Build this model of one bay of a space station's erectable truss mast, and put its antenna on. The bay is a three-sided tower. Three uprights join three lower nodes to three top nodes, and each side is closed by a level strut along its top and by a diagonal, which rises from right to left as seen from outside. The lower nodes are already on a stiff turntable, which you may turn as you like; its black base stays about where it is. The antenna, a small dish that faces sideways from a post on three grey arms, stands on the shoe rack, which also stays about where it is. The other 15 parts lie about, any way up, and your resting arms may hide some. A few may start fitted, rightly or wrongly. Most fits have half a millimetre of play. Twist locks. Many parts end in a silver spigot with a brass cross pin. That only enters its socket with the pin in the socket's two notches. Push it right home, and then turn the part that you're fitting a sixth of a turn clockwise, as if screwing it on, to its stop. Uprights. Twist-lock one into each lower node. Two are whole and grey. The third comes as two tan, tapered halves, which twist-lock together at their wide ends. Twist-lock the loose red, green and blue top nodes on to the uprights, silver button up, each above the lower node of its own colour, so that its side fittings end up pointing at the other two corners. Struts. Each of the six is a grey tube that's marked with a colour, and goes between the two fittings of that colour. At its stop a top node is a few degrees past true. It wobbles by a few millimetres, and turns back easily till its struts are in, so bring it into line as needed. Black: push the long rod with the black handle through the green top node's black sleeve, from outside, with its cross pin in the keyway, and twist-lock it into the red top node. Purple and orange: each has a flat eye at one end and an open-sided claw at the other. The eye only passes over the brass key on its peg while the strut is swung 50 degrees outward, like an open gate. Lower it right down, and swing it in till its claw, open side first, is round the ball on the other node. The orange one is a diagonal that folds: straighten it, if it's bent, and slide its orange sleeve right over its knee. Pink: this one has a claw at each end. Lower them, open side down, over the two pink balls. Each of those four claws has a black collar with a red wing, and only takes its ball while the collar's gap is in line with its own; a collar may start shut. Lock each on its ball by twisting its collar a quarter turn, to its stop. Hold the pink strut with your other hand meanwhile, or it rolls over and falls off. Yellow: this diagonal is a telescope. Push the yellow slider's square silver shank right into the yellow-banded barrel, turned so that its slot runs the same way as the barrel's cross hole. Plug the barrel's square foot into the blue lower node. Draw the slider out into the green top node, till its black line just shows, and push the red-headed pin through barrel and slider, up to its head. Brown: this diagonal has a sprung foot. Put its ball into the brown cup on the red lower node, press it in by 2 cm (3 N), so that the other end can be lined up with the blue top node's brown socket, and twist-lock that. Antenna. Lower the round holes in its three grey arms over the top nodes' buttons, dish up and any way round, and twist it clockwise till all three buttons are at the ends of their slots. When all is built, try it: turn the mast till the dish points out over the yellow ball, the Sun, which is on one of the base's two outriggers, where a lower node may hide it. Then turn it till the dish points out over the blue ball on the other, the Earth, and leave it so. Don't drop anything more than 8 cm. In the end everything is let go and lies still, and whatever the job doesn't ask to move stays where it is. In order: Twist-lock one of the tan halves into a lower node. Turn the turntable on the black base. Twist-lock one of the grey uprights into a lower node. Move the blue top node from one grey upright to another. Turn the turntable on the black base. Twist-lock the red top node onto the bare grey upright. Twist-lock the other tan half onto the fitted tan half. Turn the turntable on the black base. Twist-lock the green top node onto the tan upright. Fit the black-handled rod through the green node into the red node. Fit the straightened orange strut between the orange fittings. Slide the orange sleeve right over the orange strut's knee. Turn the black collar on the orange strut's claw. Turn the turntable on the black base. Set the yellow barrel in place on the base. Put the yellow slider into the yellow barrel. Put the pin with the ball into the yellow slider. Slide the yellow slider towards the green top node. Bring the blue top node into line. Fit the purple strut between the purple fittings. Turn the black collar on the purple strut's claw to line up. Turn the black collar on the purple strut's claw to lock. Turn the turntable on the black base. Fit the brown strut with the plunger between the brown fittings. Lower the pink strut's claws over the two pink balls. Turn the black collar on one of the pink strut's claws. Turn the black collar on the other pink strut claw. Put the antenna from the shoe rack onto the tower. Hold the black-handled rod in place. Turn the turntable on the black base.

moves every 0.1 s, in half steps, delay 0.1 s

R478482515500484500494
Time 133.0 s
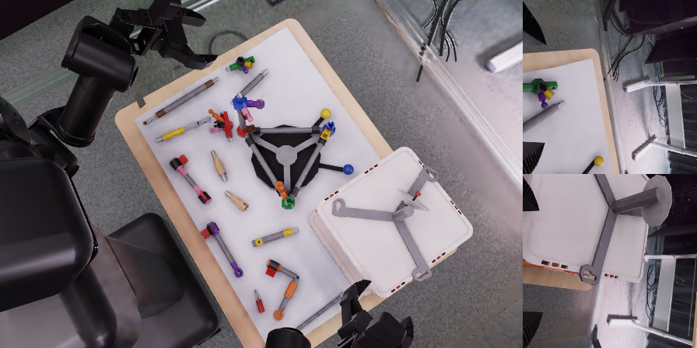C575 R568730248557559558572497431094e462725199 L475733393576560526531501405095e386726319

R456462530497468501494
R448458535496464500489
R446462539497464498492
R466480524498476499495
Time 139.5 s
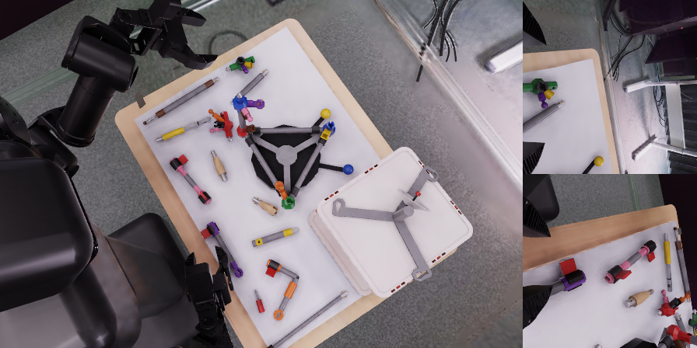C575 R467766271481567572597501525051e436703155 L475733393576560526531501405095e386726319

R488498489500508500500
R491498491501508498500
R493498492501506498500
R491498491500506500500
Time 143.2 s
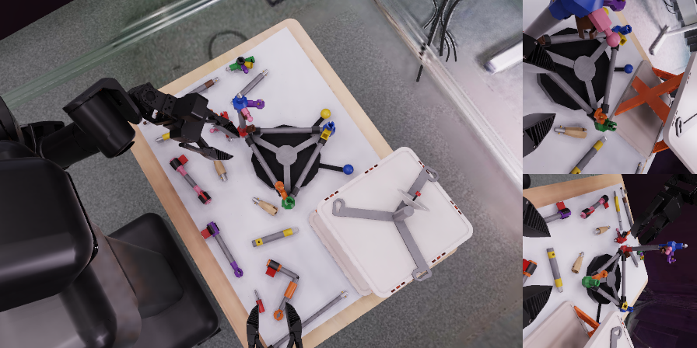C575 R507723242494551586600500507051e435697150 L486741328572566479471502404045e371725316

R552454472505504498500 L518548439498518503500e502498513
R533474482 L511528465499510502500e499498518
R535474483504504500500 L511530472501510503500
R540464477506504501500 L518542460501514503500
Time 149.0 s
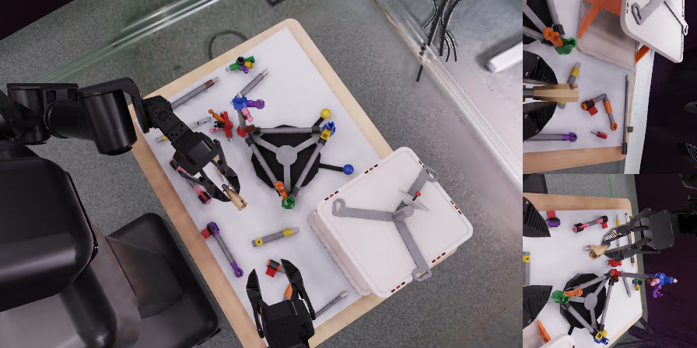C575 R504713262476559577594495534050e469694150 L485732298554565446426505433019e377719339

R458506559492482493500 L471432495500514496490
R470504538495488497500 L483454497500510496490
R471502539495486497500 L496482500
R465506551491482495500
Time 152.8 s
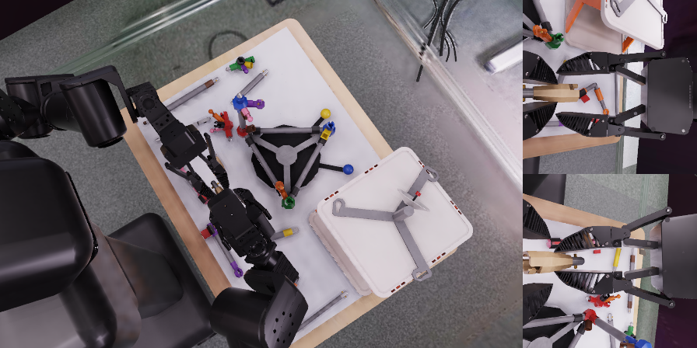C575 R483724295462572557579494561041e502698181 L480722297551563442421507439019e378717342

R502500501500500500463
R500500500500500500478
R500498500500500500478
R500498500500500500478
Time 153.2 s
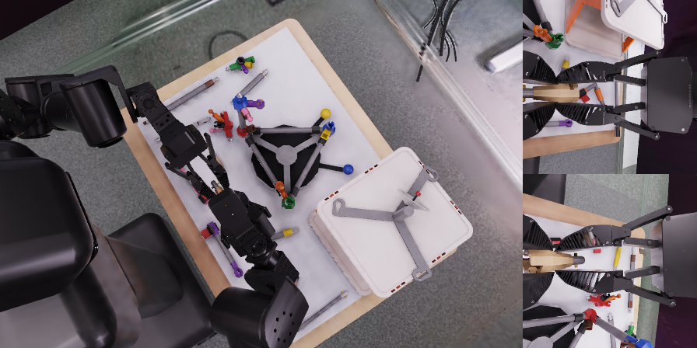C575 R483724295462573557579494560022e502698181 L480722297551563442421507439019e378717342

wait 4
L500500500500500500509
hold
L500500500500500500515
L500500500500500500515
L488484514500500500512
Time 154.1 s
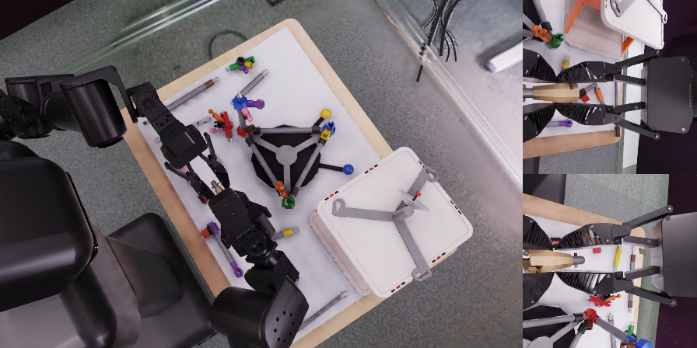C575 R483724295462573557579494560022e502697181 L480722297551563442421507439026e377717342

L475468529500500500505
L470460541
L470460541
L484476525
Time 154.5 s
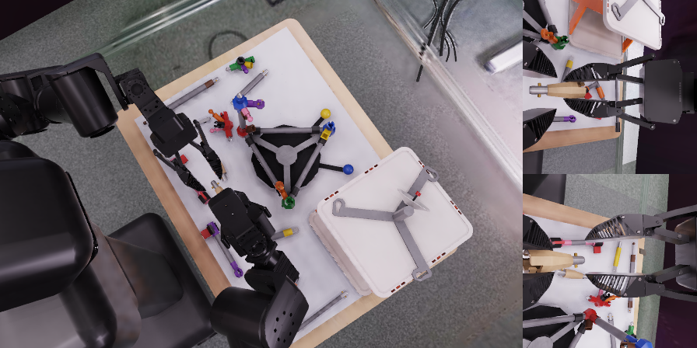C575 R483724295462573557579494560022e502697181 L475716302550563441421507439034e375716344

L499492511
hold
hold
R503502499490490492490 L490494513503516504500
R505502498483478486490 L479486525504530509500
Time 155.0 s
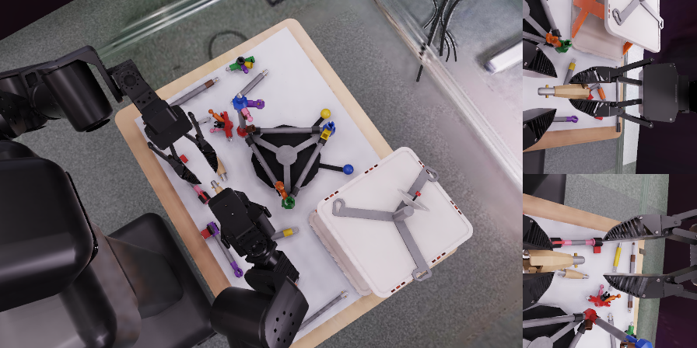C575 R483724295462574556578494562022e503696183 L473714304549564440419506441034e374714346

R509502500478474481490 L472482551505532507500
R510504499477474480490 L464482560505534507500
R510504499479480484490 L461488565505526507500e474446554
R512504500483484486490 L461490565504520505500e463442550
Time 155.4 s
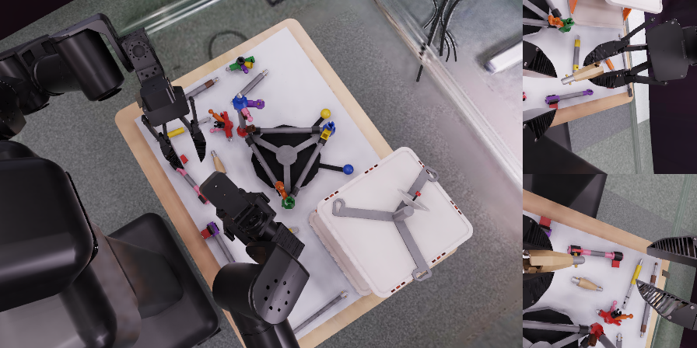C575 R484724294463585537566496575022e513687193 L465711312528567432407502464034e375708354

R509504500484484487490 L460492564504518505500
R509502500485484485490 L459496562501512503500
R510502499487486486490 L459496562499508502500e452458517
R508502498487486486490 L457498561499506502500e447448521
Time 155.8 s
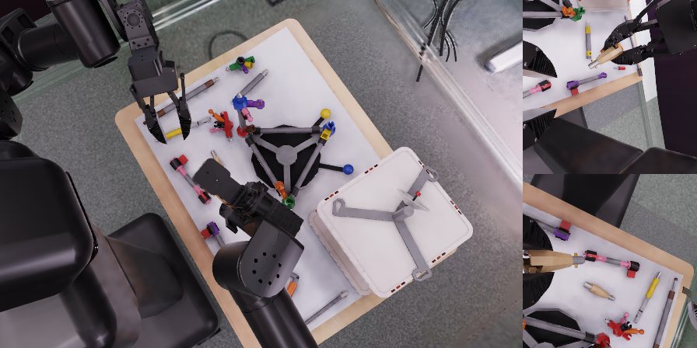C575 R485724294468592524556498583022e518680201 L456709324517569429403500476034e368700360

R505504498491492491490 L473500544
R507502499491490491490 L474500543499496502500
R508504498487488486490 L466498552496492500500e451476493
R512502500486486483490 L462500564495488497500e442472488
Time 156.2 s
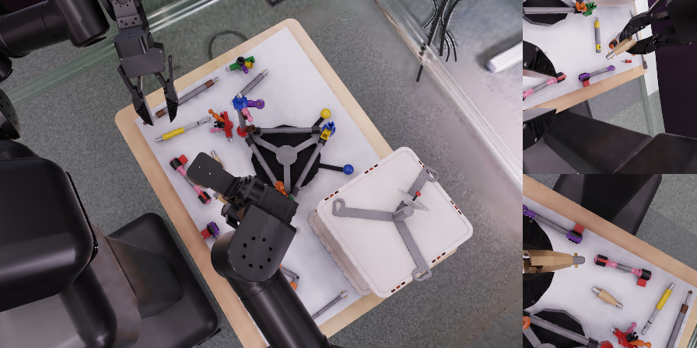C575 R486724293473595515549500587022e520675206 L450709333516568429403499477034e360694361

R508502498491492491490 L475504541498490499500
R511502497489488487490 L481504538497480498500
R512504495484482480490e510436547 L477500549494470494500e450502463
R517502498482480474490e508422555 L481502551490464492500e444500457
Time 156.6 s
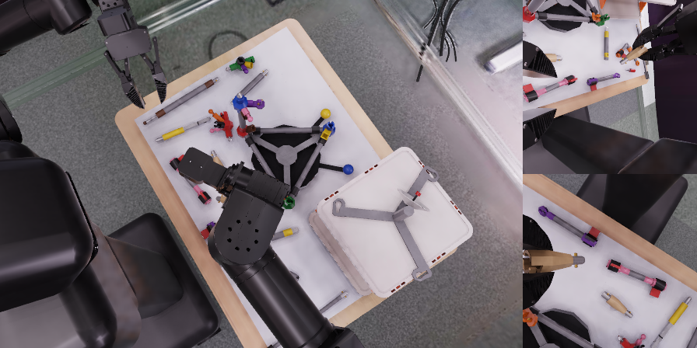C575 R487724293482598504541504591022e522668213 L445709343526565429406501466034e351692357

R523500497483480472490 L486504542492464493500
R521502496484478471490 L491504532492462493500
R521504496484478471490 L496502528492462493500e461506451
R522504494486478472490e488428550 L498502524492462493500e460500453
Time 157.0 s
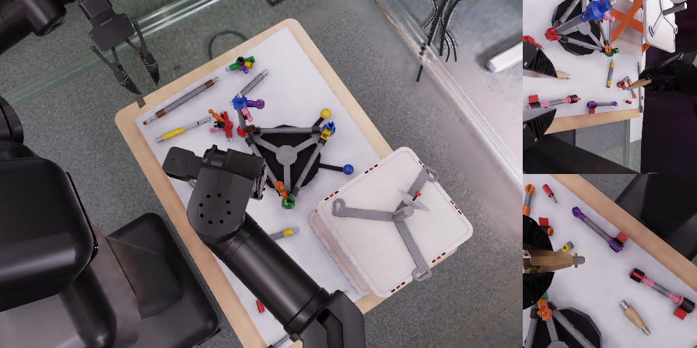C575 R490724292502600492527508596022e523654224 L443709351548559435418503442034e343695347

R524502493487480470490e484424549 L497504521494464494500
R529498493491480467490 L500502516492464493500
R524502493491478470490 L503500515492464493500
R526504490493478471490 L504500514493464492500
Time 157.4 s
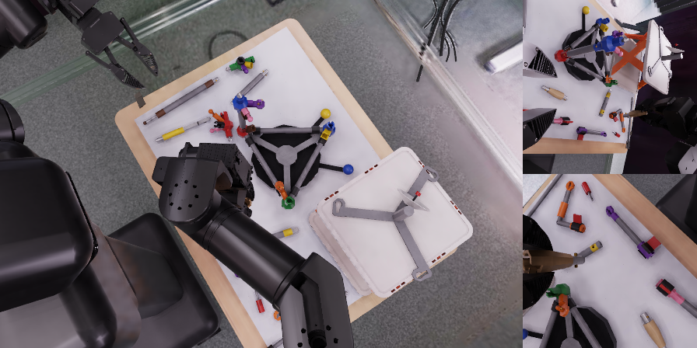C575 R495725292524596486514511598022e520642233 L443710355567553447437502422034e337698336

R526502490496476470490e477444533 L504500514495462493500
R529502489498474471490e475446528 L505500512492462493500
R533500491498474471490 L506498510492464493500
R535504490501472473490 L503498506496480495500
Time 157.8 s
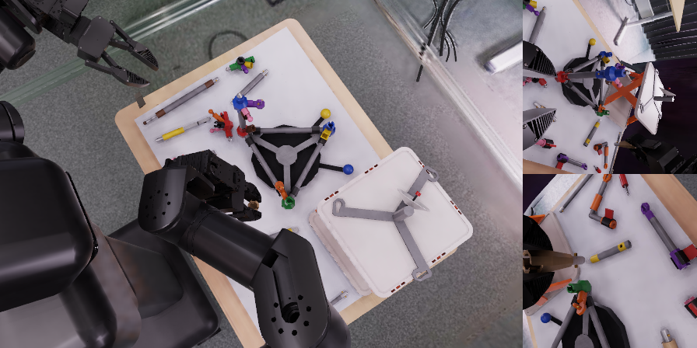C575 R500725290545589491498511599022e516632239 L444710358581547465461500408034e335702324

R534504489504472477490
R536506485504470480490
R536508488505468482490
R537510486505468487490e511490467
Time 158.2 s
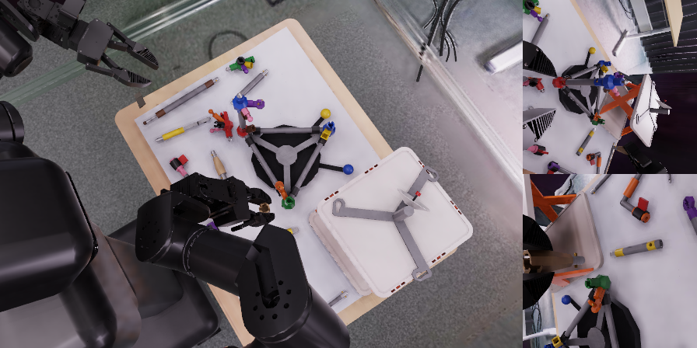C575 R506726290559580507478509597022e513626239 L445710359584546469466500406034e336704320

R538510489504468489490e516494454
R538514489504468493490
R535514494505466496490
R536516497504466497490
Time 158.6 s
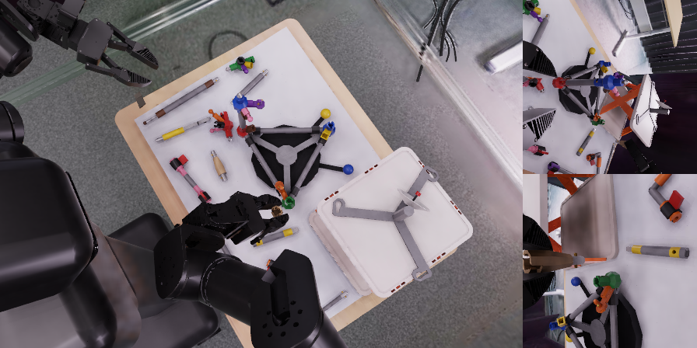C575 R513728290560575526454506589022e515623231 L445710359584546469466500406034e336704320

R534518501502466501490
R532518509499466502490e506488444
R531518518498466503490e505490455
R525524525499468506490
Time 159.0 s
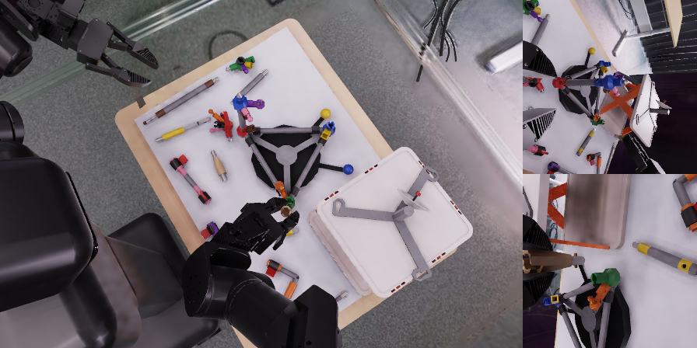C575 R517732292549576542431504573022e516620221 L445710359584545469466500406034e336704320

R522522531497472505490
R516516520496482503490
R513510518498488503490
R504512518498488503490
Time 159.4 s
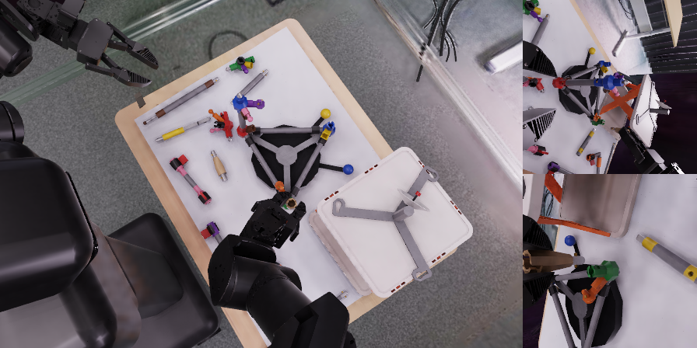C575 R519736297537579549419501559022e516618220 L445710359584545469466500406034e336704320

R505510519497490501490
R500508516499492502490
R502506513499494502490
R501508510498494503490
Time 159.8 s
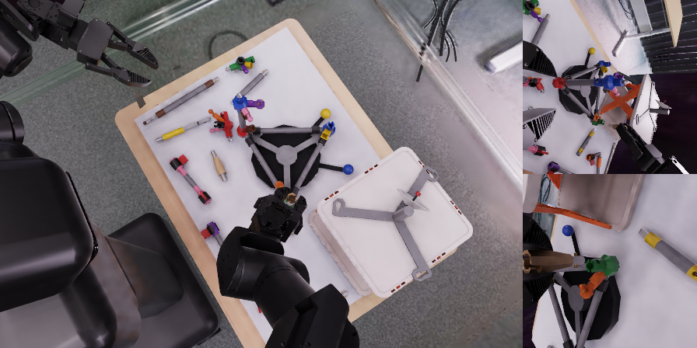C575 R519738300532580550415501553022e516619222 L445710359584545469466500406034e336704320

R502506513499494502490
R502506513499494502490
R500506512
R503504506e506510494
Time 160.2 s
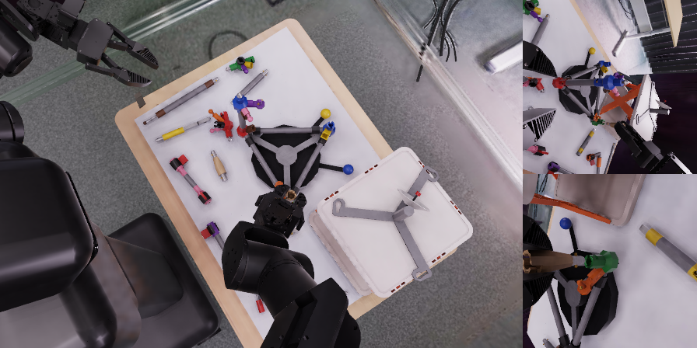C575 R519739302529581551413500550022e516619223 L445710359584545469466500406034e336704320

Re507508492
hold
hold
hold
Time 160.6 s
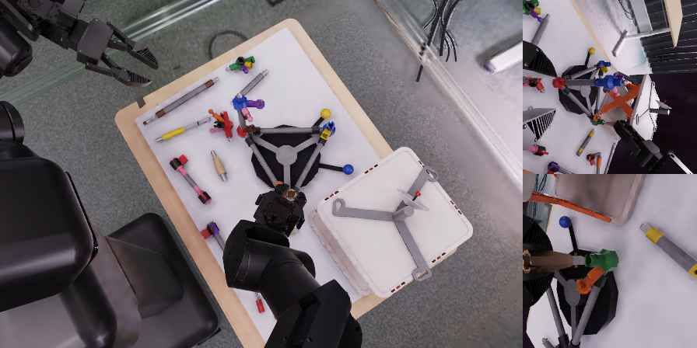C575 R519740303528581551413499549022e516620223 L445710359584545469466500406034e336704320

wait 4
R498502499
R497504498500498500490
R497506498
R498508499
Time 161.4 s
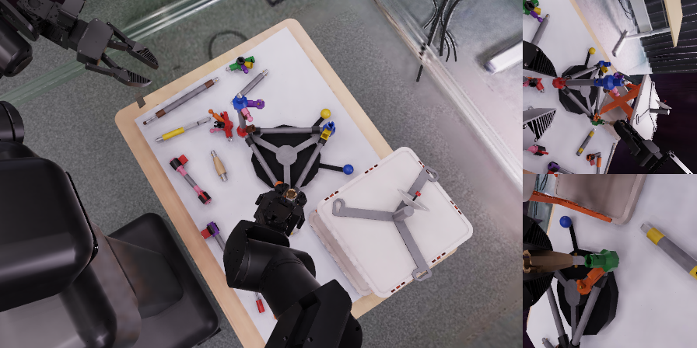C575 R519740303528581551413500549022e516620223 L445710359584545469466500406034e336704320

R499510497
R501508498
R501508498
R501508498e506514494
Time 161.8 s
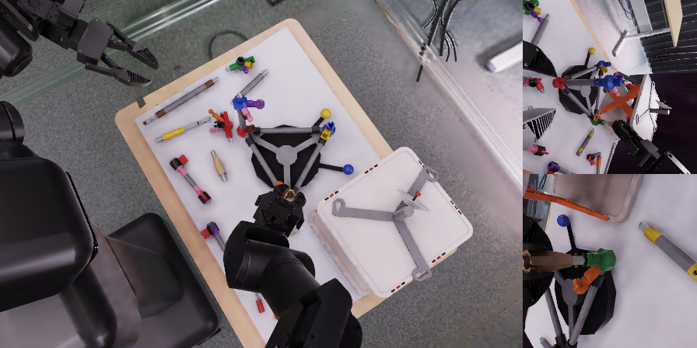C575 R519741303528581551413499549022e517622223 L445710359584545469466500406034e336704320

R501512498e507516495
R501512503
R499510502
R500510500
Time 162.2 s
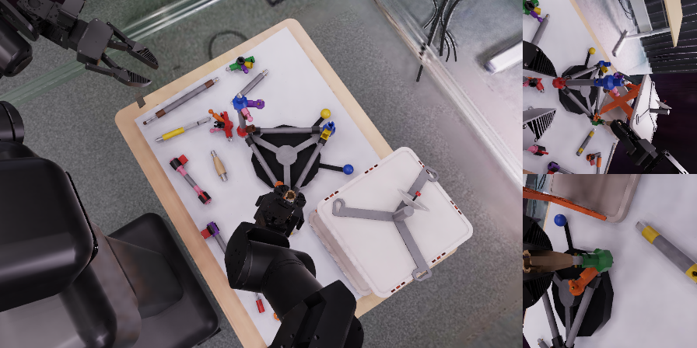C575 R519743303528581551413499549022e518624223 L445710359584545469466500406034e336704320

R500510500
R500512500
R500512500
R500512500
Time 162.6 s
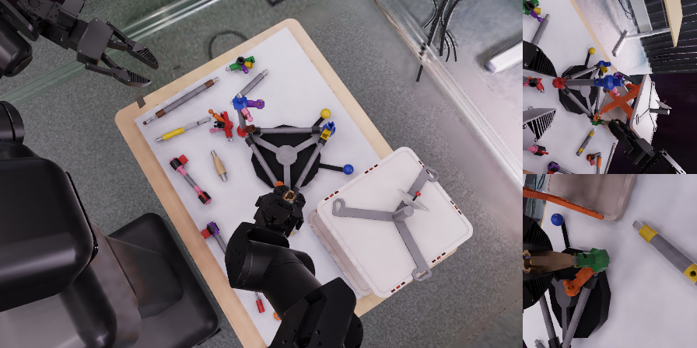C575 R519745303528581551413500549022e518625224 L445710359584545469466500406034e336704320

R500512500
R500508500e506512494
Re504510493
hold
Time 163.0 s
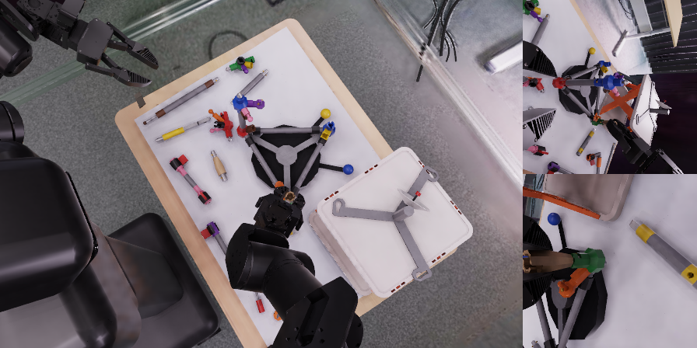C575 R519747303528581551413500549022e519627224 L445710359584545469466500406034e336704320

hold
hold
R503500499500516500490
R503500499500532500490
R500500500500536500490
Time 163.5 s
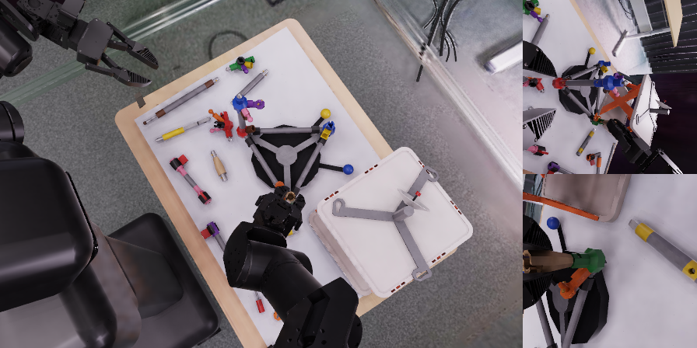C575 R519747303532581549417500556022e519629224 L445710359584545469466500406034e336704320

R498500499500536500490
R500500500500536500490
R500500500500538500490
R501500498500538500490e506542510
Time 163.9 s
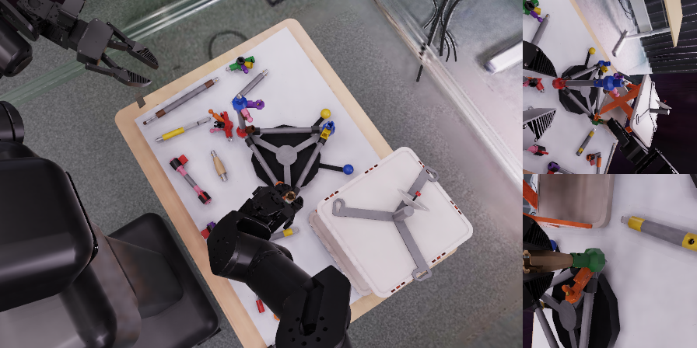C575 R520747303544581538435500576022e520634227 L445710359584545469466500406034e336704320

R498500499502536501490e506544510
R498500499502538501490
R498500499500538500490
R500500500499536502490
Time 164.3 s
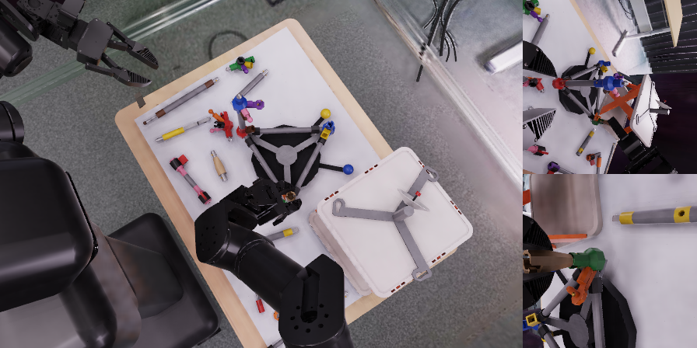C575 R520747302553581524458500591022e520642231 L445710359584545469466500406034e336704320

R501500498501536503490e496542519
R501500498502538501490e496546520
R498500499500538500490
R498500499500538500490
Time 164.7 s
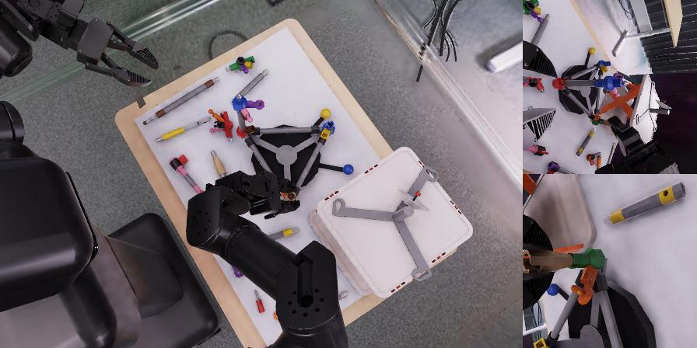C575 R521747301557581509484500599022e519650236 L445710359584545469466500406034e336704320

R501500498500538500490
R500500500500522500490e493526512
Re501516498
R500500500
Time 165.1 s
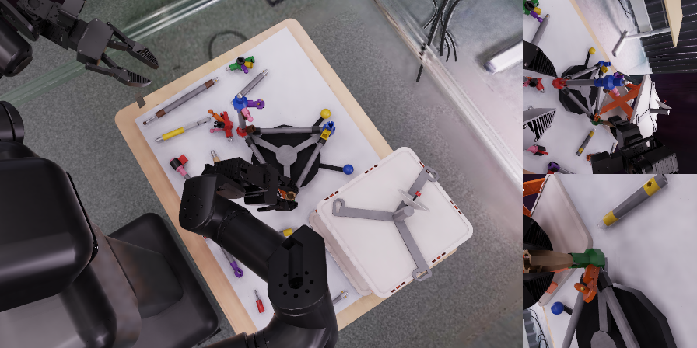C575 R520747301558581497504501600022e517654241 L445710359584545469466500406034e336704320

hold
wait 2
R500500500500500500508
hold
hold
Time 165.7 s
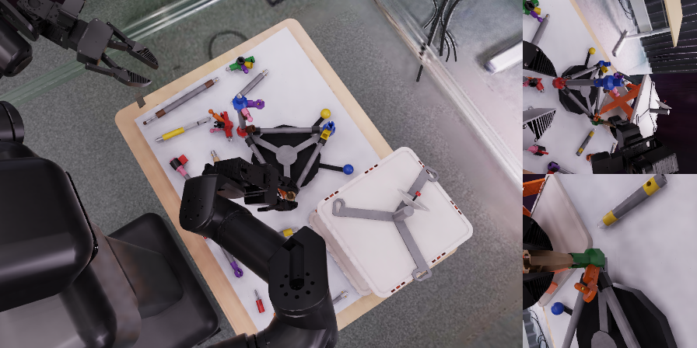C575 R520747301558581497504501600022e517655241 L445710359584545469466500406034e336704320

hold
hold
R500500500500500500517
R500500500500500500517
R500500500500500500513
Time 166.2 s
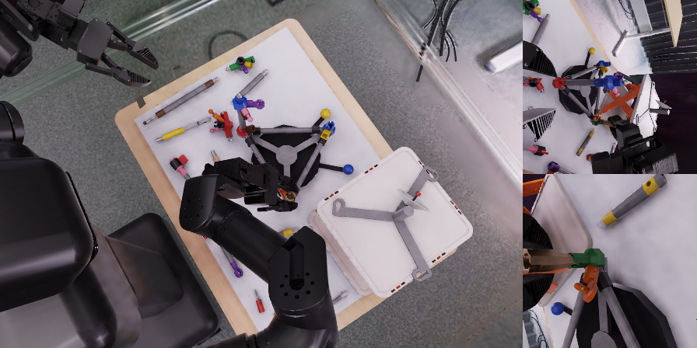C575 R520747301558581497504500600029e517655241 L445710359584545469466500406034e336704320

R500500500500500500505
hold
hold
hold
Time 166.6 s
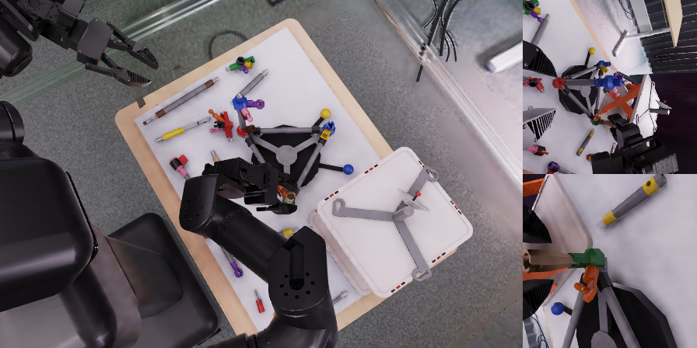C575 R520747301558581497504500600038e517655241 L445710359584545469466500406034e336704320

hold
R486480501
R471458502
R462446506
R463448505
R477470503
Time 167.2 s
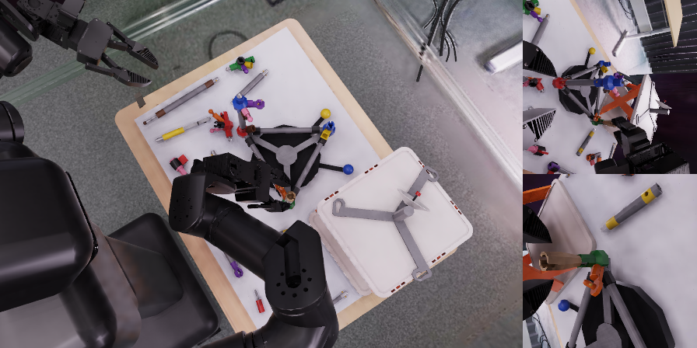C575 R515739301558581497505500600038e516651243 L445710359584545469466500406034e336704320

R492490502
hold
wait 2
R501496487506504506500 L505472491503506504500
R502492476512510511500 L509444484504512505500
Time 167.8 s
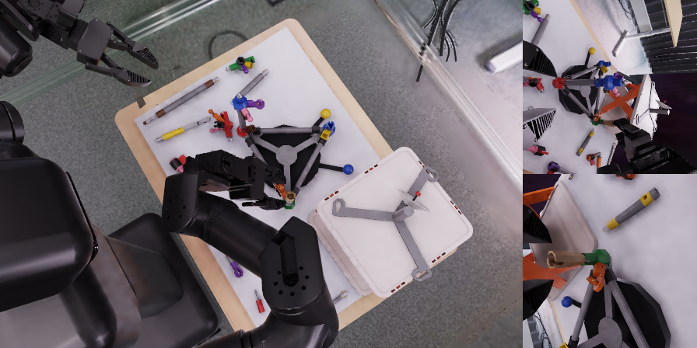C575 R513736301558582498505500600038e516649242 L445709358583546469465499406034e336704321

R503490474516512516500 L514426483509514505500
R501494487510506510500 L509452491507508504500
R500494484510508510500e512496466 L514454483507510504500
R499492477515512515500e516498451 L523448471506514506500
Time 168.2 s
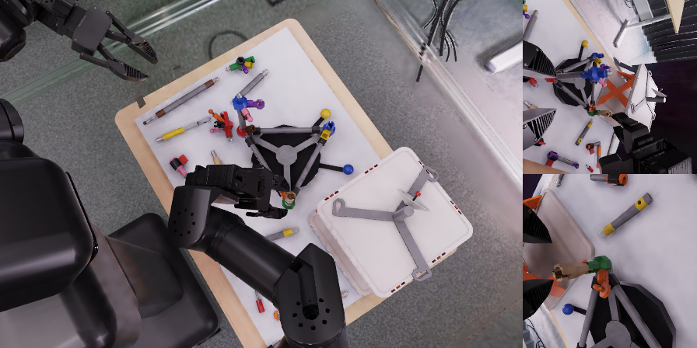C575 R514735296551586501512492599038e520650233 L447698355579550464458500409034e338701333

R504486472516512516500 L526436469509516505500
R502490485510506510500 L517458482506510501500
R498494483510508510500 L524468477508510502500
R498492478514510512500 L536470460506514506500
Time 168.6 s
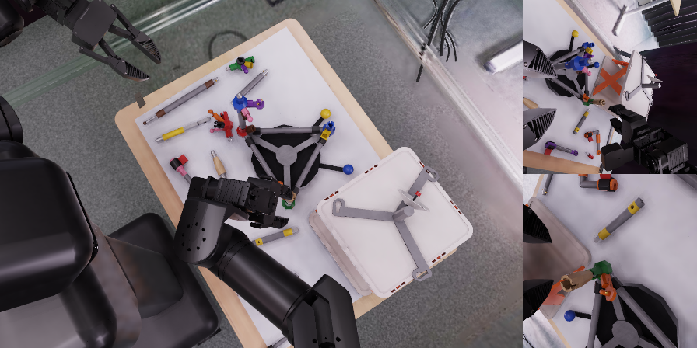C575 R515733292543590505520484597038e523650223 L451689350574554459450502413034e344697346

R502490471515514515500 L543462451508518507500
R500494484510508510500 L528476470505510503500
R500494484510508510500 L530488471505508503506
R499492477513510514500 L543494455504512505506
